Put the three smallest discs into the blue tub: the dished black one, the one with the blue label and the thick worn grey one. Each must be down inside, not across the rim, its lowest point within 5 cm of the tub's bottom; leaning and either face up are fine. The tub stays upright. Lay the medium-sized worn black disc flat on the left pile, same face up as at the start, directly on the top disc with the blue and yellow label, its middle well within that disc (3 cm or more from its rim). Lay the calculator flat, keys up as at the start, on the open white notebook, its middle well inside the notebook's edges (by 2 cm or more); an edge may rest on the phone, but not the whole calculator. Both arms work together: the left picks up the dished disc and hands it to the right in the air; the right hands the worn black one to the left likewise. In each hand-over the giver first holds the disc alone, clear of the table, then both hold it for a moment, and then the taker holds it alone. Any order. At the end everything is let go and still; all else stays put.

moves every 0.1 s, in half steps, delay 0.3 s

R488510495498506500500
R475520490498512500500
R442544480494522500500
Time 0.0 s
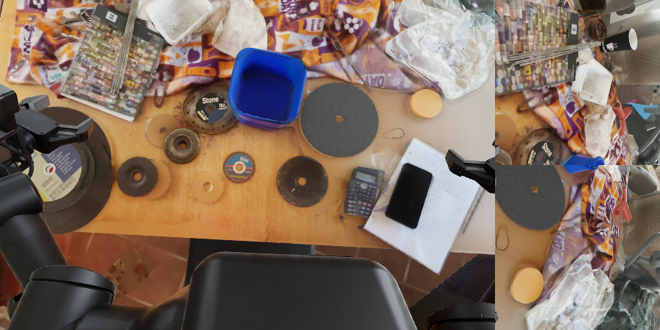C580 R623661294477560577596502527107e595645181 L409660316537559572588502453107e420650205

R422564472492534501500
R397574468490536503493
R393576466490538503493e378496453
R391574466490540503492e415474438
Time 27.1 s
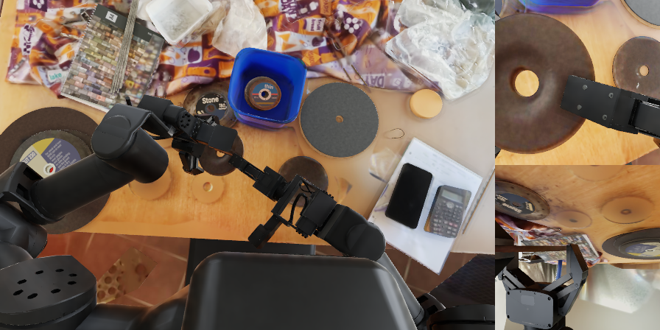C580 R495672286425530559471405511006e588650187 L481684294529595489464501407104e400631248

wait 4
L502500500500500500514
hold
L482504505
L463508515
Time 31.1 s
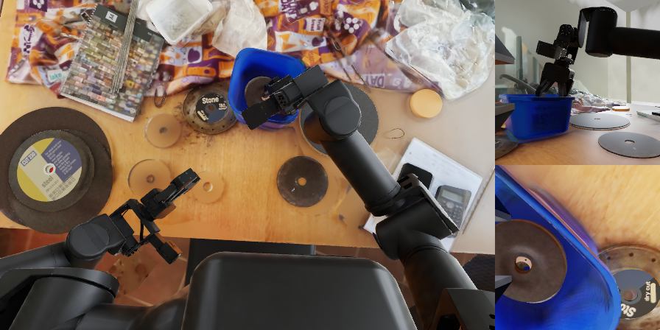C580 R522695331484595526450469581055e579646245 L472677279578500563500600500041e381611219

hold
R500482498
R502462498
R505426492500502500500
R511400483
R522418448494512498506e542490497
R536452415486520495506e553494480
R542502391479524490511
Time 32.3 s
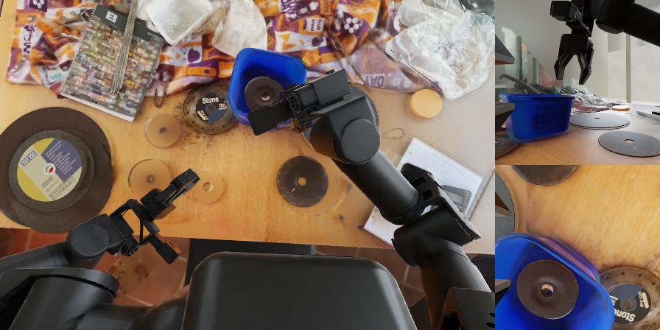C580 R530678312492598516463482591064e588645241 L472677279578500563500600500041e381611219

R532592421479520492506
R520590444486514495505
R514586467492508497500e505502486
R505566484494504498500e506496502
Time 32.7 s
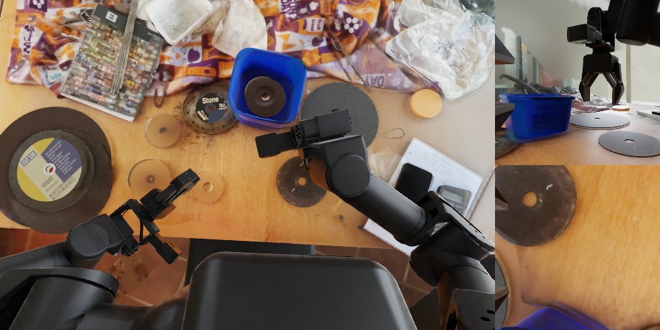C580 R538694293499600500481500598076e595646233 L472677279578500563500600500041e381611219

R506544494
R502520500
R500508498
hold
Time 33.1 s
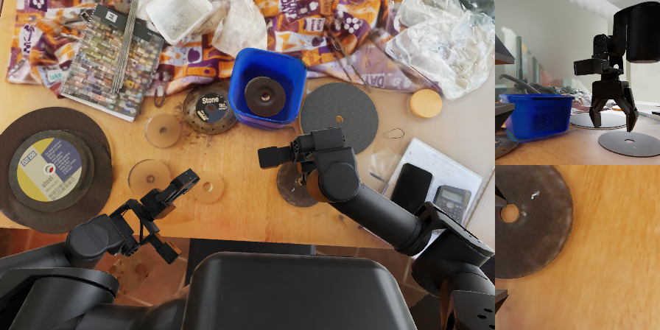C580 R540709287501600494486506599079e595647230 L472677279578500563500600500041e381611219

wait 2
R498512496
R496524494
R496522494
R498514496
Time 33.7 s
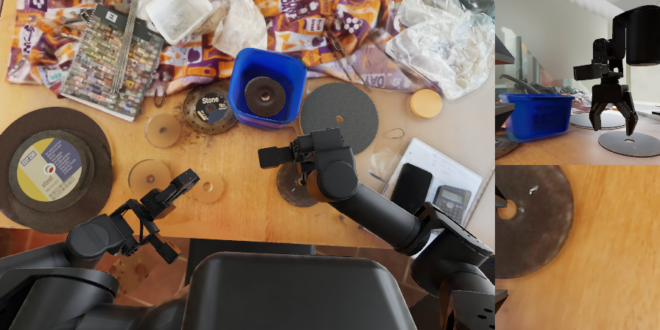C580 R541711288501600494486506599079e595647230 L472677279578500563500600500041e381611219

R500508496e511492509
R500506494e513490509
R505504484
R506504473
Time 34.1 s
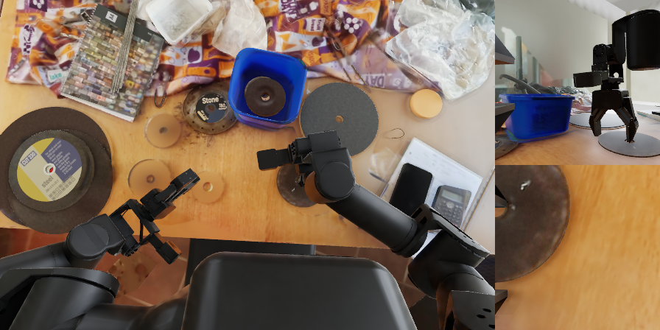C580 R540714287501600494486506599080e594648229 L472677279578500563500600500041e381611219

R506504453
R507504439
R508504427e532492468
R510504423e534488467
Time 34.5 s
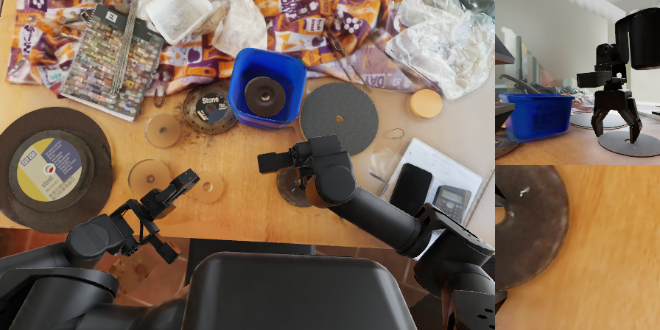C580 R540714284501600495486505599081e596647229 L472677279578500563500600500041e381611219

R510502421
R510504421
R510504423
R510504421
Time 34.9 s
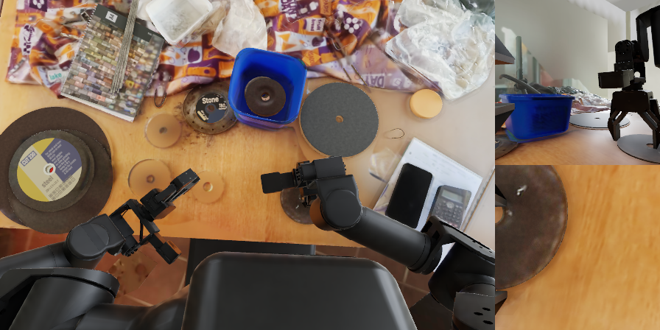C580 R542714272501600495486505599081e602645222 L472677279578500563500600500041e381611219

R509504429
R507502439
R506502453
R503504464
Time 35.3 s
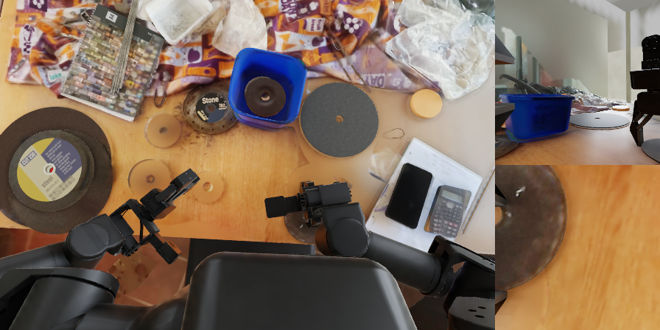C580 R544714258501600496486505599081e606644214 L472677279578500563500600500041e381611219

R502490480
R501476492e511490515
R500480502e509492517
R500490506
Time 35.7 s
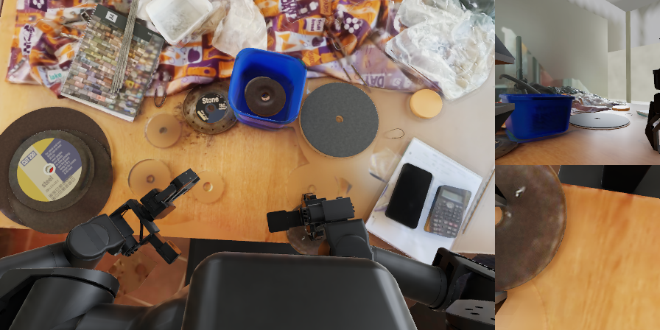C580 R545714251501600495486505599081e608643210 L472677279578500563500600500041e381611219

hold
hold
hold
hold
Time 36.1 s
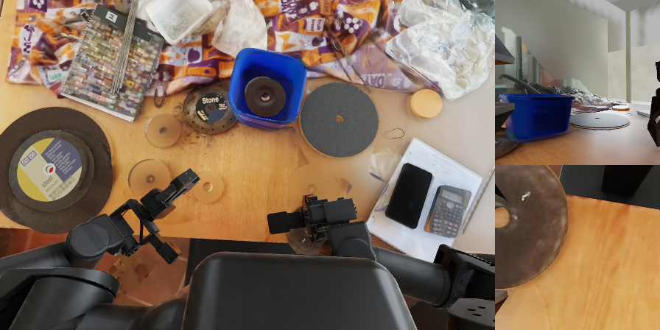C580 R545711250501600494486506599080e610642212 L472677279578500563500600500041e381611219

R500486498504500502500
R502472496506498502500
R506476477521494506491
R511484461537492511491
R515492435543488515487
R515492429547488514492
R516494423545488515490
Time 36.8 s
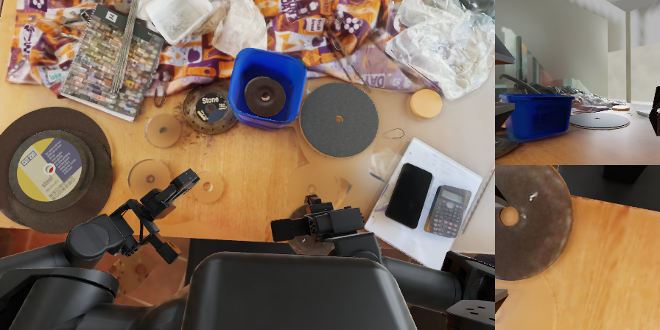C580 R546707250498600508484491598076e614638207 L472677279578500563500600500041e381611219

R514498423541486515493
R512500445525490508500
R516500445529492508493
R514492451547490512494
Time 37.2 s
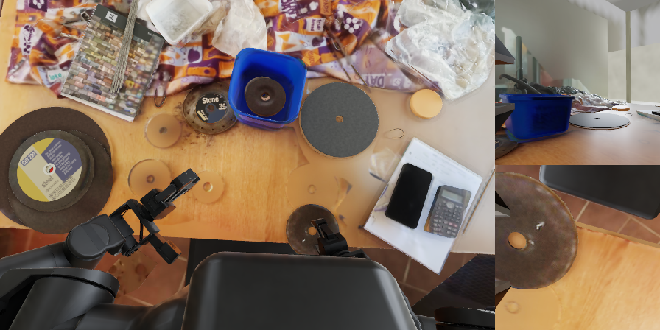C580 R549704241485589544479454586063e624624192 L472677279578500563500600500041e381611219

R521502428549488512491
R519506428547488514493
R518514440549492514492
R516520453551496514495
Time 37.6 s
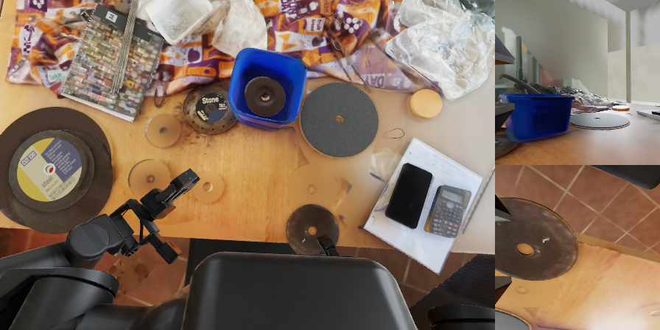C580 R551702232474569567479428566055e627615186 L472677279578500563500600500041e381611219

R508536475547504514500
R505550492543510513500
R494540523529510510500
R489532543514506505500
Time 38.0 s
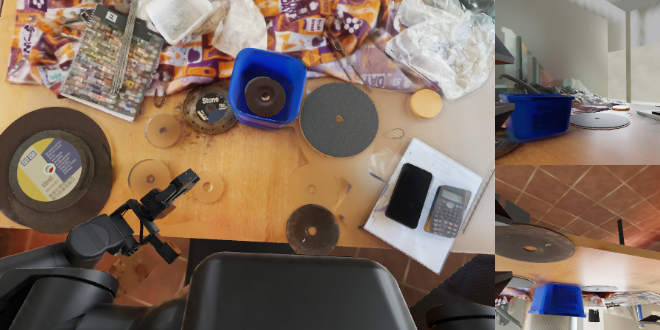C580 R554704222465536586487407534046e623618180 L472677279578500563500600500041e381611219

R490514547508502501500
R491508537e488512499
R494502521e494504494
R500500506
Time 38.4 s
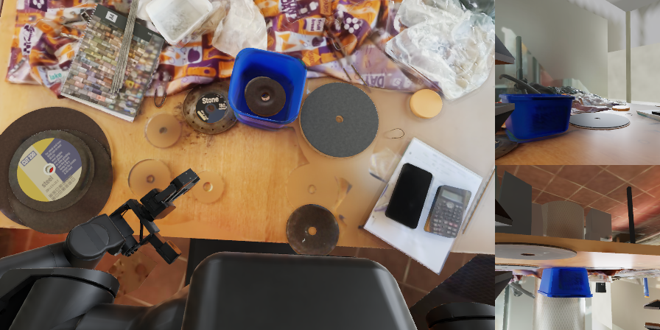C580 R552711226468518593494402518046e614629177 L472677279578500563500600500041e381611219

hold
hold
hold
R500500500500500500460
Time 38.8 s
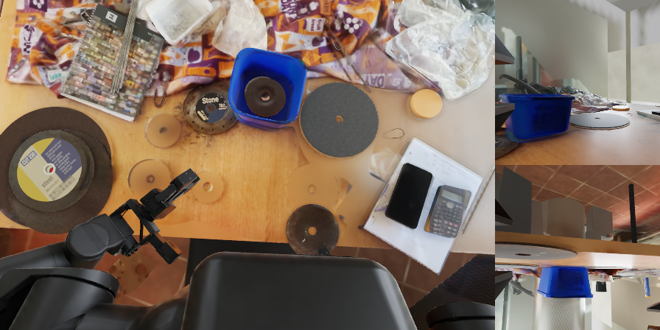C580 R552712230468518593494402517046e613630177 L472677279578500563500600500041e381611219

R500500500500500500460
R500500500500500500465
R500500500500500500485
hold
hold
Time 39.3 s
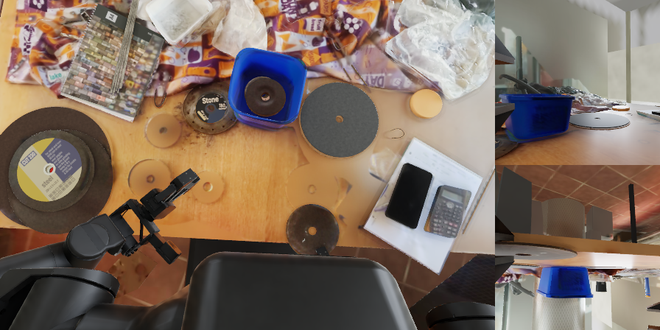C580 R552712230468517593494402516010e613630177 L472677279578500563500600501041e381611219

R498484504
R497468508
R480436528502494502496
R465416545504488504500
R439418567509476507500
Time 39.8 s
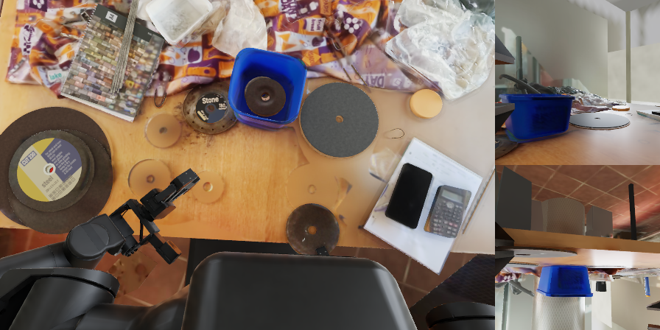C580 R551710230468518593494402517004e614629178 L472677279578500563500600501041e381611219

R422432580511466507500
R416438589513462509498
R417438591513460509498
R417440591515460507498
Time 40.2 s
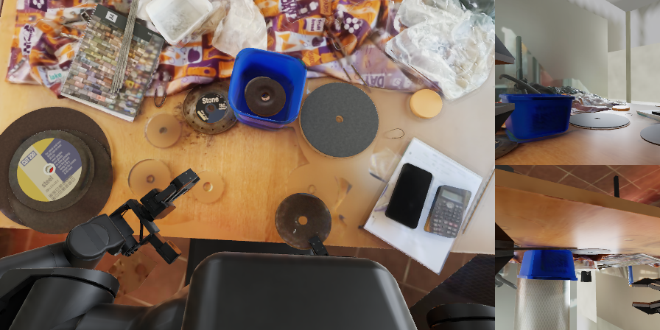C580 R542696240456516588494401514003e620625183 L472677279578500563500600501041e381611219

R419438592515462507498
R418444588513468507498
R416448585513472507498e478538550
R415464571510482505498e463550539
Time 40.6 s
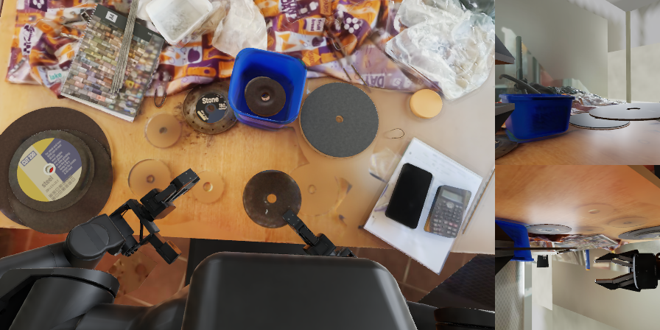C580 R525686256432508572496400507003e623626194 L472677279578500563500600501041e381611219

R421476564508490503498
R418484550504494504498
R421488546
R440492531
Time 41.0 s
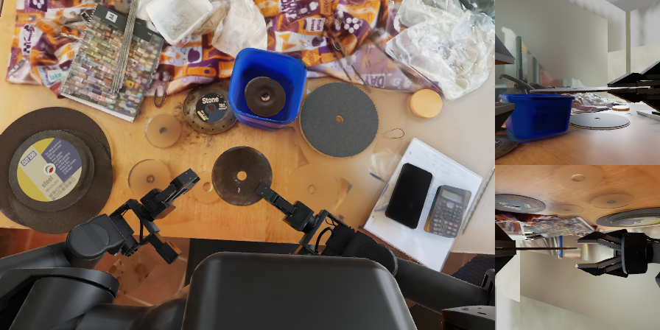C580 R508679270420502560498400502003e618633204 L472677279578500563500600501041e381611219

R459494519
R481498509
R492496503
hold
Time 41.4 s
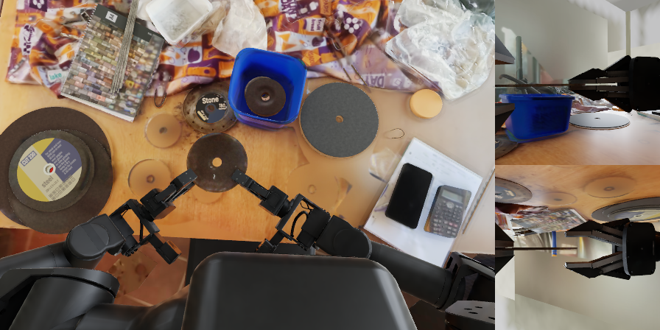C580 R495678278419501559499400501003e610642209 L472677279578500563500600501041e381611219

R498496500
R498496500
R498496500
R498496500
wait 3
L500500500500500500460
L500500500500500500460
L500500500500500500472
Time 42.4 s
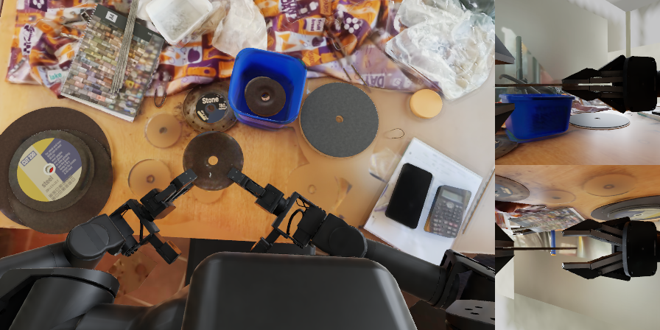C580 R493678278419500559500400500003e608643210 L472677279578500563500600501041e381611219

L500500500500500500492
hold
hold
hold
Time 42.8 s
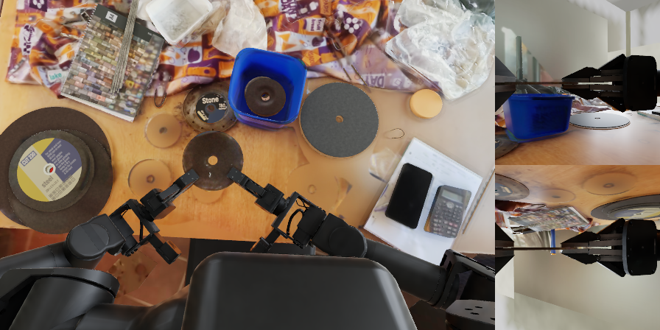C580 R493678278419500559500400500003e608643210 L472677279578500563500600500002e381611219

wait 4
R500500500500500500538
R500500500500500500538
R500500500500500500530 L480498498
R500500500500500500511 L462498497
R520498498 L419504496498492502498
R538498499 L387508495496484502498
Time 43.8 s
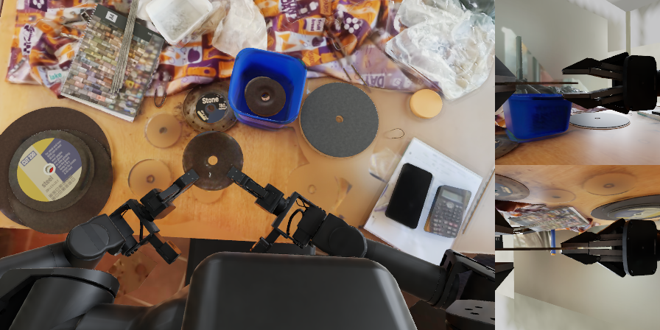C580 R493678278419500559500400500033e608643210 L471677279578499563500600501003e381610220

R558498500 L367516492490470507498
R568496499 L365518490488458507498
R574496498 L368520484486454507498
R574496498 L368520484486452505498
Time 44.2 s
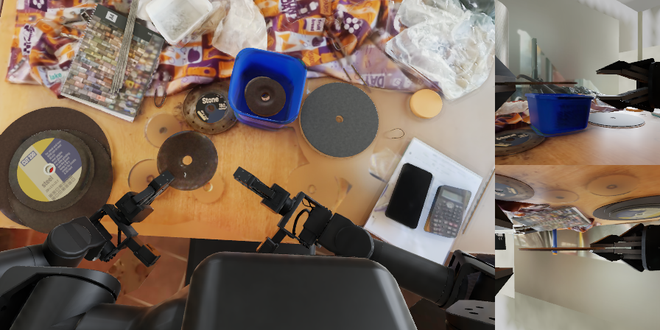C580 R498677278419500559500400500039e612640209 L453677279571500570500600499003e379601224

R572494497 L367518488486452505498
R572496497 L367518488486452505498
R558496498 L365516490488452507498
R546498498 L365516490488452507498
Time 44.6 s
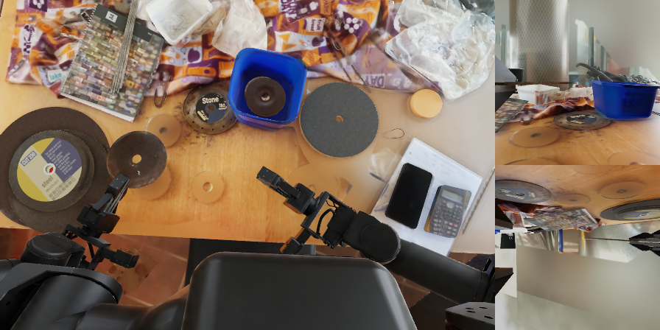C580 R512676278419500559500400500039e620632208 L425681277542509590499600490003e377594228

R524498498 L365518492488454505498
R508500499 L365518494488456505498
L370530500492466505498
L376544505496478504498
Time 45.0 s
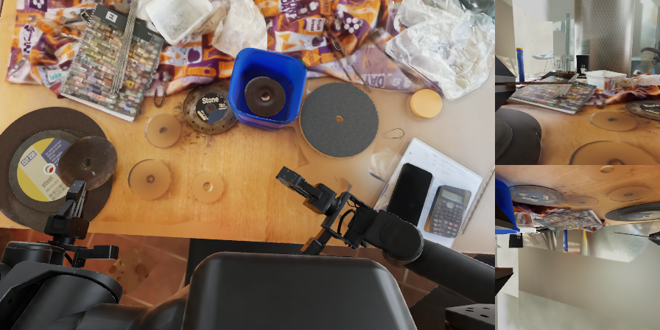C580 R523675278419500559500400500039e626625207 L397684275507519598501598481003e377591231

L396556506498488504498
L417556510
L455544509
L479530508
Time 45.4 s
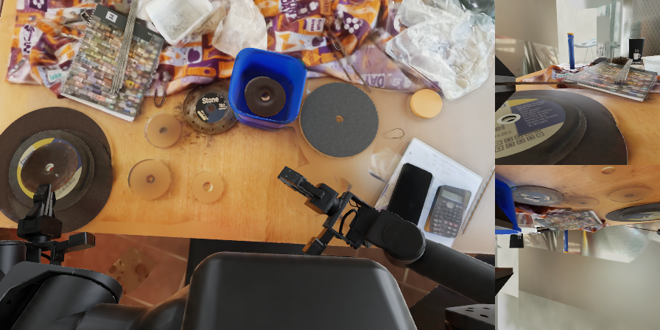C580 R523675278419500559500400500039e626624207 L372692274486525596504597475003e377593228

L497512508502500500514
L496500506500500500507
L497498510482500497518
L499502510463500495512
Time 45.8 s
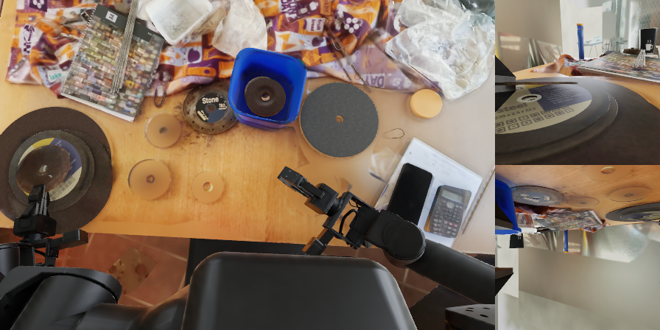C580 R523675278419500559500400500039e626624207 L364701275485525596503597475003e378601222

L501504508451502492517
L502510500443500490510
L505506484453502494510
L508500471467502494506
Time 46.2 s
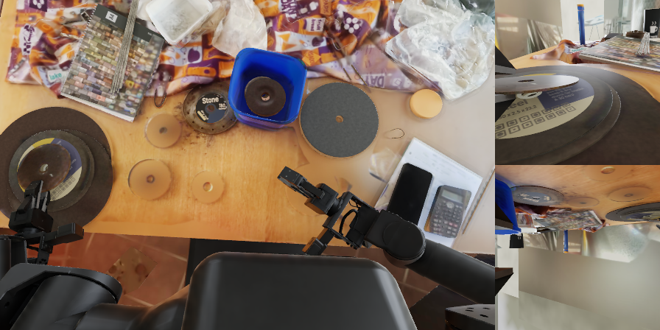C580 R523675278419500559500400500039e626624207 L363701277485541590506591459021e378594228

L507504457478500496506
L505500460488500499500e508486525
L504500472494500500500e505496516
L503502488
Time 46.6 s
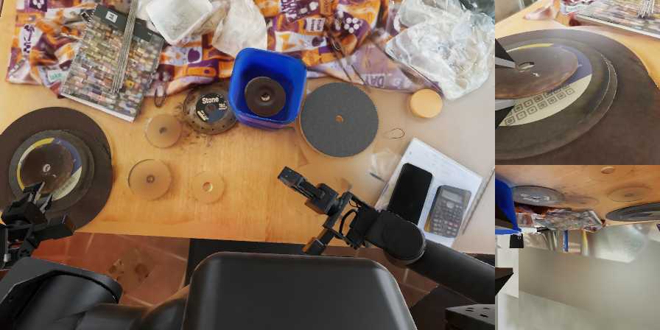C580 R523675278419500559500400500039e626624207 L364703273489566574510575435033e379582239

hold
hold
hold
L500484494
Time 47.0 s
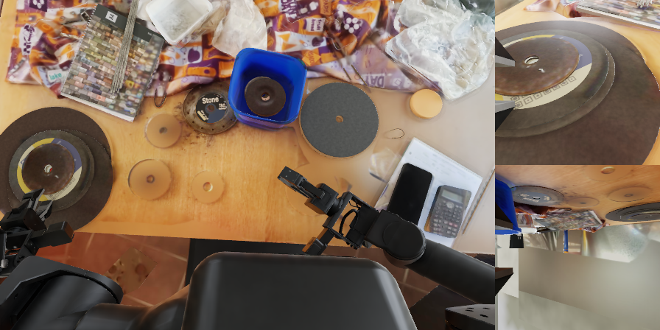C580 R523675278419500559500400500039e626624207 L365703269489569572510572432036e380580242

L501468488
L505450484
L508442479
L513438481
L517438483
L517450489
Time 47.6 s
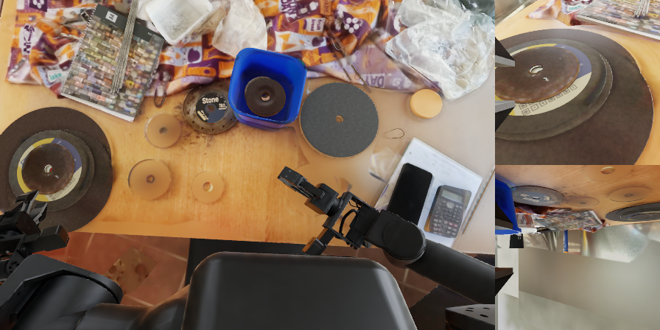C580 R523675278419500559500400500039e626624207 L366695267489569572510573432036e382575246

L513462491
L508480495
L502494500
hold
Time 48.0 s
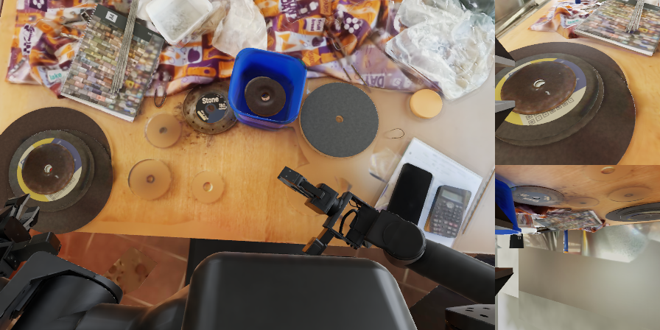C580 R523675278419500559500400500039e626624207 L369684264489569572510572432036e386567253

hold
hold
hold
hold
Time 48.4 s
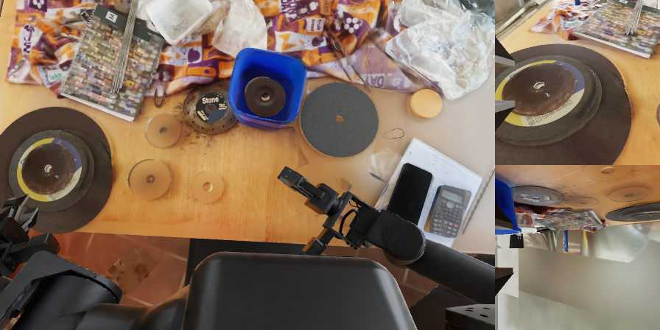C580 R523675278419500559500400500039e626624207 L370683264489569571510572432036e387566254

hold
hold
hold
hold
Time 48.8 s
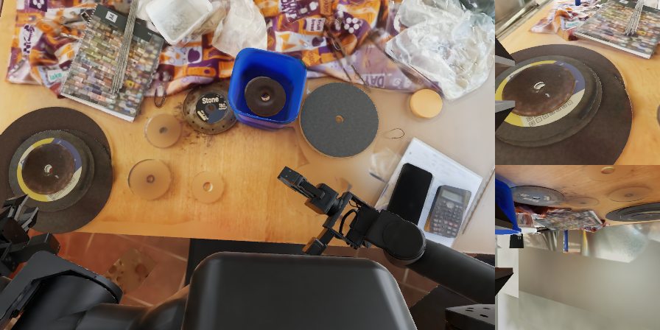C580 R523675278419500559500400500039e626624207 L369683264489569571510572432036e387566254

hold
hold
hold
hold
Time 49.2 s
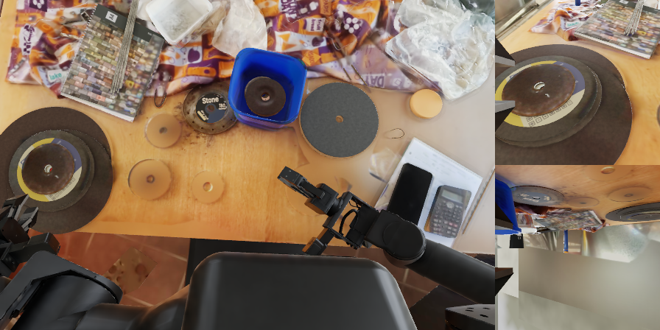C580 R523675278419500559500400500039e626624207 L369683264489569571510572432036e387565254

done
